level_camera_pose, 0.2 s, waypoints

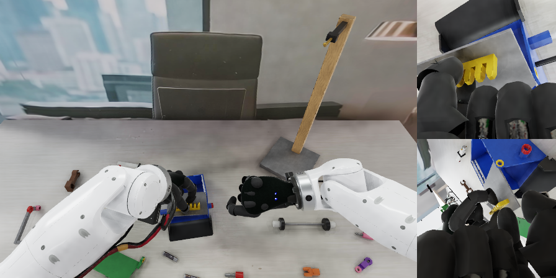R 75 560 314, -37 91 20, 92 39 -4, 14, tips -13 -137 189, -5 -154 187, -19 -117 104, -8 -115 99, 5 -116 88. L -45 595 325, 54 79 -29, -16 44 89, 4, tips -7 149 193, -7 157 185, -13 122 113, 1 121 103, 13 122 90. Camera 695, 0 73 69, 100 0 0
R519640329463591520592539496014t500500500i500500500m500500500r500500500l500500500 L489649331554579471484544589004t500500500i500500500m500500500r500500500l500500500

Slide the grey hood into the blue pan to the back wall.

R519640329463591520592539496016t501500500 L489649331555579472483544588000i500501500
